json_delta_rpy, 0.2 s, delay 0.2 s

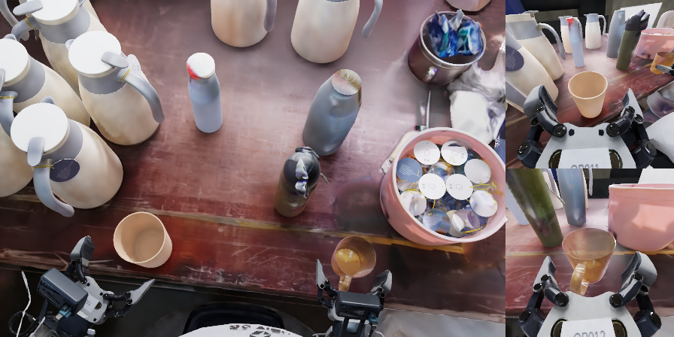R 277 -174 52, 100 -1 -3, -1 -100 0, 125. L 228 235 141, 90 -44 -3, -44 -90 -4, 126. Camera 142 26 874, 34 1 -94, 12 -99 3

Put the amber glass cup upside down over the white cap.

{"right": {"position": {"x": 0.7, "y": 0.1, "z": -1.0}, "grip": 1.00}, "left": {"position": {"x": -2.1, "y": 3.0, "z": -1.8}, "rotation": {"roll": -0.8, "pitch": 0.2, "yaw": 0.8}}}
